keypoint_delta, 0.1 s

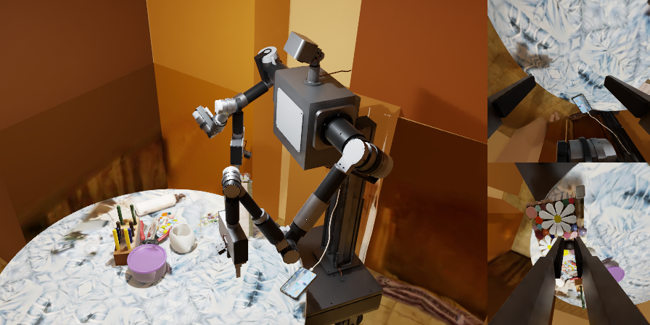R -25 1077 1518, -2 100 0, -6 0 -100, 11. L -32 1096 1035, 1 100 -2, -33 2 94, 82. Camera 1386, 0 56 83, 100 0 0

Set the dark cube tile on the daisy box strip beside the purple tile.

R524510488496500488503499509 L500500500500500500500500500
